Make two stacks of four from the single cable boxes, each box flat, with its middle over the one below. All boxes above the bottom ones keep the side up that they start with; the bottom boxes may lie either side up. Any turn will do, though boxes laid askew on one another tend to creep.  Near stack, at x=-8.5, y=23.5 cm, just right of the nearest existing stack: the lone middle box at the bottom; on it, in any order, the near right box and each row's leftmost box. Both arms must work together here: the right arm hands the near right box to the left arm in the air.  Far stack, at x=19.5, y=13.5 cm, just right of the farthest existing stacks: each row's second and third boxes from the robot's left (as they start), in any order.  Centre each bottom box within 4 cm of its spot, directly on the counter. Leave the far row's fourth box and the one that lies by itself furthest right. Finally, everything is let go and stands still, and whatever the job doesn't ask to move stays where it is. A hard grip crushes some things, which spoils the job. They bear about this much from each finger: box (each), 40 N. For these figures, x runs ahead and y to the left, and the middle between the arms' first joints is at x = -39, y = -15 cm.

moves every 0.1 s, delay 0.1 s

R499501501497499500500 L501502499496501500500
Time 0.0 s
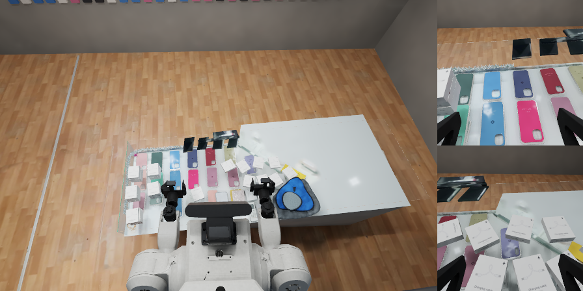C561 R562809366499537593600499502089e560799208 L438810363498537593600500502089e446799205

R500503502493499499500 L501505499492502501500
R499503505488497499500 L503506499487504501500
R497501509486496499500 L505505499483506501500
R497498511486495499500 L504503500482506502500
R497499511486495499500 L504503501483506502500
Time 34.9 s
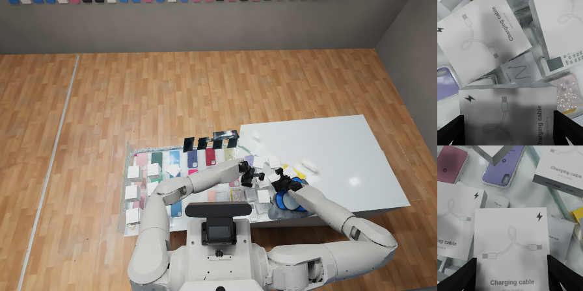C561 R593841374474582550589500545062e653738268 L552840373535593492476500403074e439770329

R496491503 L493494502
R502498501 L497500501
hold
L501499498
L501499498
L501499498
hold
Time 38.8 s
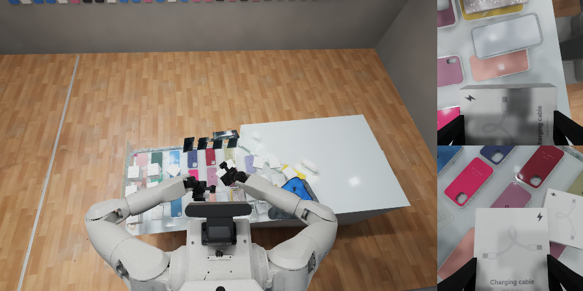C561 R510838382461582541573501568062e618773298 L480836349535594496490499400074e371758296

R471495508 L471502493
R467496504501497501500 L472502494500498501500
R466498505501497500500e480500522 L472500493
R463500506500496500500e477498525 L468499489500498500500
R472493510 L472501494
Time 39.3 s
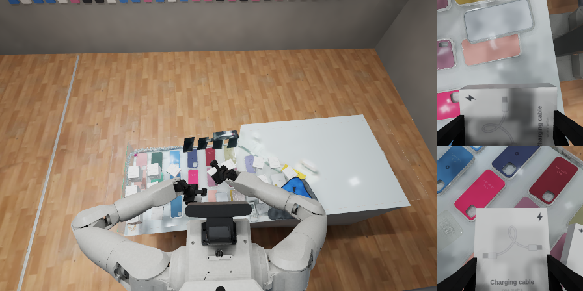C561 R494840384460583538570501572062e606775307 L466836343535593496493499400074e362752287

R470489512503498501500 L472501494
R466495507501497500500 L472499493501499499500
R462499506500497500500e474497523 L468498490501498499500
R469498502500497501500e482493521 L471501493
R469492507502497501500 L472501493
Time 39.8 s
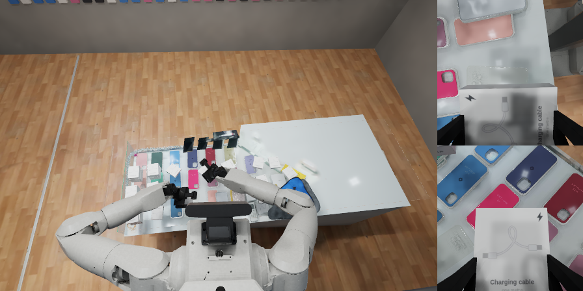C561 R480839386458583537567501574062e596776314 L453836339535593497495499400074e355745278

R467490513503497501500 L472499493501499500500
R464496511501497500500 L468499491500498500500e486485475
R471497504 L472500494e490489480
R467496501500496501500e478492519 L472503490500498501500
R464497503501496500500e474489522 L470503487
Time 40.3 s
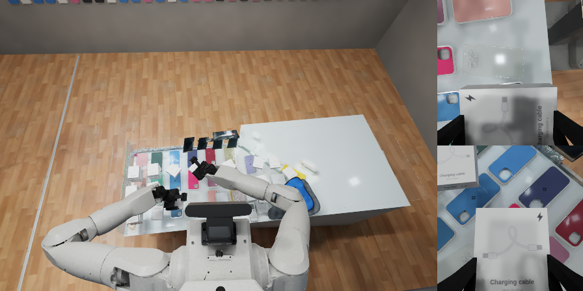C561 R463837387455582535562501578062e584774322 L440836336535594499498499400074e349738268

R463494512502497500500 L467500488500499500500
R471490512 L472500493
R468493506501497501500 L473500493501498501500
R465497504500496501500e471491515 L471500492
R464500508501497500500e467489517 L468501488500498500500
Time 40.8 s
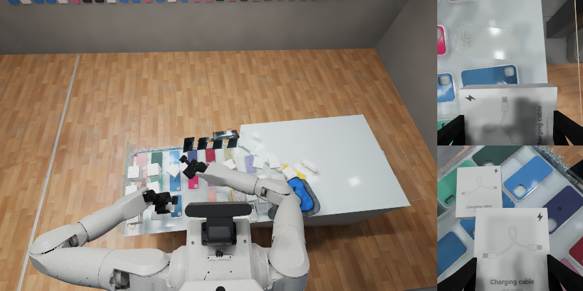C561 R449837391454582534559500581062e571771329 L428835331536593500500500400074e345730261

R470495505 L472501492
R467491507501498501500 L473503493
R466497506 L473504493
R472502507 L474504493
R474504501 L477508494
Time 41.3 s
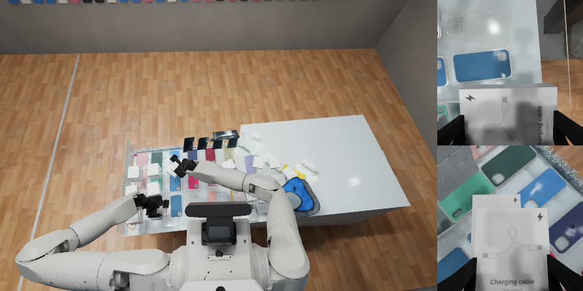C561 R435837393453582532557500582062e558769332 L415836326535594500501499400074e343724256

R479507501e480495504 L484509497
R484508503e483495504 L489509497
R490502504 L494507498
R494501504 L497507500
R497504502 L499507501
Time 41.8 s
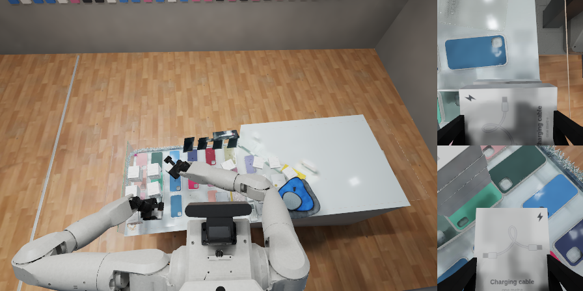C561 R428840392453582532556500583062e550768333 L410840325535594500502499400074e342722254

R499507502 L499508501
R500508502 L499508500
R498507500 L499508500
R497506500 L499508501
R498504500 L499505501
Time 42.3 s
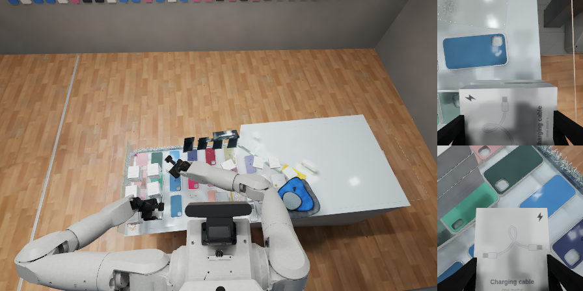C561 R428843395453582533557500582062e549768333 L410843325535594500502499400074e343724255

R498502499 L499503501
R498500499
hold
hold
hold
hold
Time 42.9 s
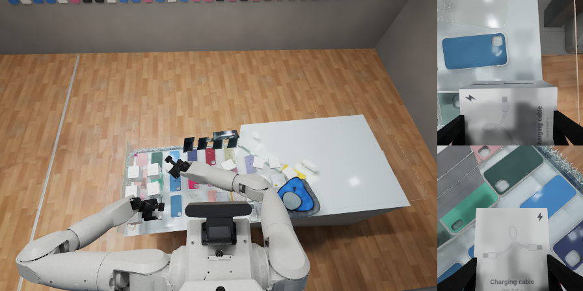C561 R428843395453582533557499582062e548768333 L410844325535594500502499400074e343725255

hold
hold
R500500500500500500529 L500500500500500500517
R500500500500500500529 L500499500500500500517
R500500500500500500518 L500499500500500500510
hold
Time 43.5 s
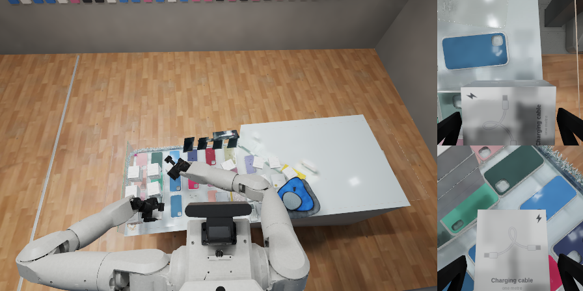C561 R428843395453582533557499582089e548768333 L410844325535594500502499400089e343724255

R501488500 L500495500
R501476500 L500490500
R509474500500502501500 L500487500
R518477503501504501500 L498486500
R532488506501507499500 L505481502
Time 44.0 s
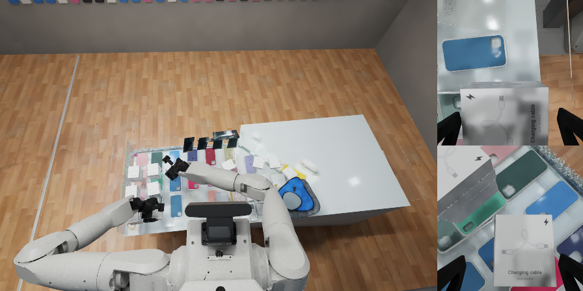C561 R427834392451580534557501582089e552768333 L410841324535594500501500400089e343723254

R537497505500508499500 L512477501
R536500502500508500500 L522481501
R534505498500507500500 L527488501
R533506498499507500500e527502494 L530494501500499498500
R533504500499508500500e527500495 L535497501500498497500
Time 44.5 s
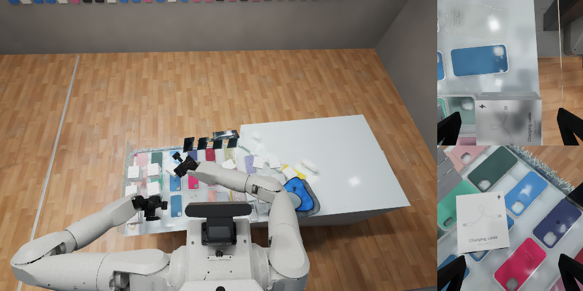C561 R444833394457580541568500573089e566770330 L419834325535594500502500400089e343723255

R537501503501509500500 L536499506500497497500
R539499505501509501500 L537499509500496496500
R532501502500507501500 L531499509501497497500
R534504501500508500500 L529498513501497497500
R536504499500509500500 L531499517500497497500
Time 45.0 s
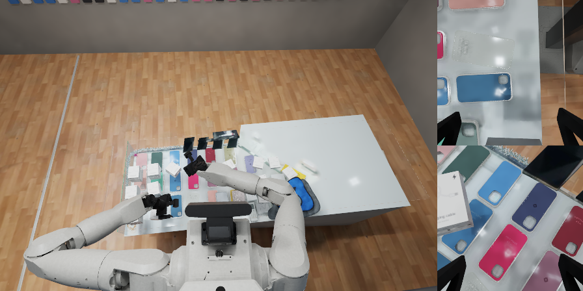C561 R459832398462579548577498563089e577771327 L434834328540592503507500400089e345730260

R538504498500509500500 L534499521501497497500
R528502500500506500500 L527499517501498497500e510523510
R532503502500507500500 L525499516500497497500e510522509
R535501502500508500500 L524504516499496497500
R538500500501509501500 L528506517499496497500
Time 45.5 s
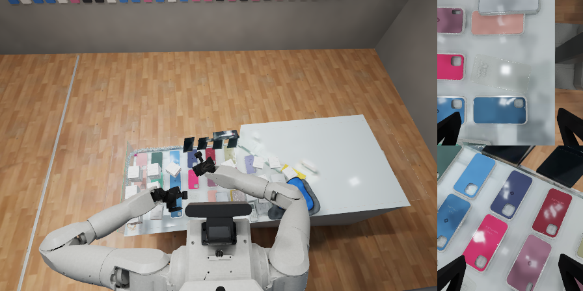C561 R475833398469578554586498552089e588774321 L447833339544590508513502401089e350741268

R531504500500507500500e517506483 L525501515500498497500
R532505500500507500500e516508482 L524498517500498497500
R534504499500508500500 L525499522500496497500
R537503498500509500500 L527500528501495497500
R529503499500506500500 L524499520501498497500
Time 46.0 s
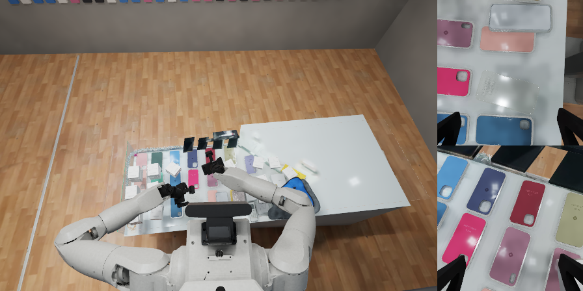C561 R489833399475577558591499540089e596776315 L457835348547588510518502402089e356750274

R532502502500507500500 L524499518500498498500
R535501502500509500500e515506481 L525499522500496498500
R538500501501509500500e516507477 L527500527501495497500
R529507496500506500500 L524498519501498497500
R530509495499506500500 L523499517500498497500
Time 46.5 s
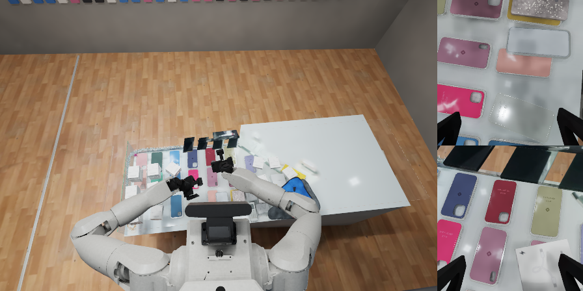C561 R507834402484576563596498527089e604777307 L471835359551585515523503403089e365760282

R534503499500508500500 L524499523500497497500
R539499502501510500500 L526500528500496497500
R531501501500507500500e510503484 L524497520500497497500e520516511
R531501501500507500500e509504483 L525497518500497497500e520516510
R534503498500508500500 L527500520500497497500
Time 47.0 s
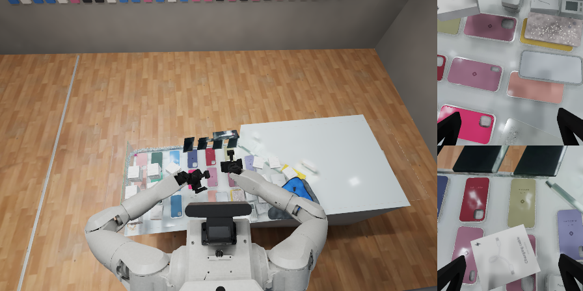C561 R521834403491575565599499514089e610777301 L481834370554582518528502404089e373766288

R536507494500508500500 L527505522500496498500
R528505497500506500500 L523500516500497498500
R532501501500507499500e508502486 L524497517500498497500
R534500501500509500500e507503484 L526497523500497496500
R539502501500510500500 L526499530501496497500
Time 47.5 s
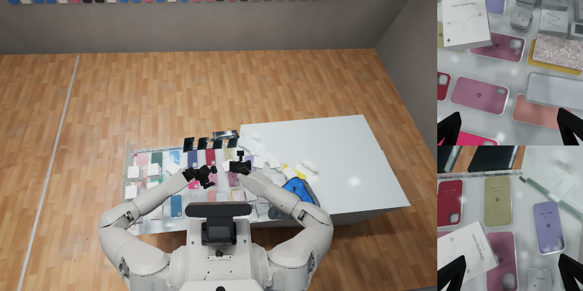C561 R538834404501575567600500499089e615777294 L492836380556580522534501406089e384773294

R526506497500506500500 L523498519501497497500
R530505497500506499500 L525497517500498497500
R535502500500508500500 L528498520500497496500
R540501502500510500500e508501485 L527500527500496497500
R532501501500507499500e504503486 L524496519501498497500
